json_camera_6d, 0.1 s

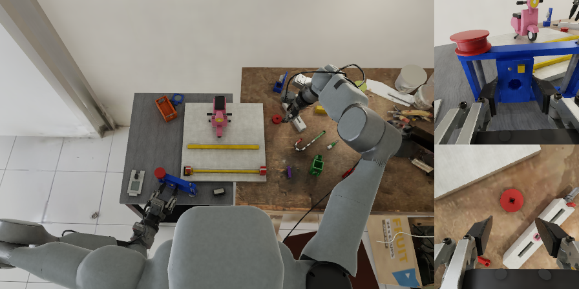R 280 -118 1327, -22 30 93, 41 -84 37, 61. L -168 149 1217, 35 -72 61, 93 32 -15, 40. Camera 1229, -1 -40 -91
{"right": {"position": [0.280, -0.118, 1.327], "rotation": [-0.885, -0.462, -0.064, 0.410, -0.836, 0.366], "gripper": 0.061}, "left": {"position": [-0.168, 0.149, 1.217], "rotation": [0.087, -0.621, -0.779, 0.935, 0.322, -0.152], "gripper": 0.040}}

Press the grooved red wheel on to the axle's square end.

{"right": {"position": [0.267, -0.116, 1.343], "rotation": [-0.885, -0.461, -0.065, 0.409, -0.836, 0.366], "gripper": 0.062}, "left": {"position": [-0.168, 0.149, 1.217], "rotation": [0.086, -0.619, -0.780, 0.935, 0.322, -0.152], "gripper": 0.000}}
